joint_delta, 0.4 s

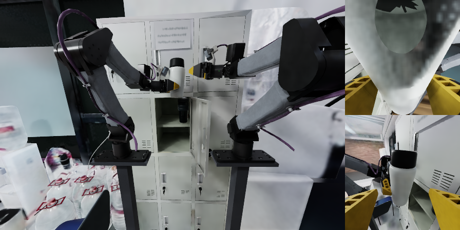R joints 1 40 34 13 -64 6, 209 -76 348, 42 91 5, 91 -42 1, 93. L joints -12 65 37 17 70 4, 239 17 279, 12 -99 -6, -99 -12 9, 78. Camera -395 7 274, 97 5 -23, 5 -100 -3

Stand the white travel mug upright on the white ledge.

R518512477582480540500 L500498542500543515488
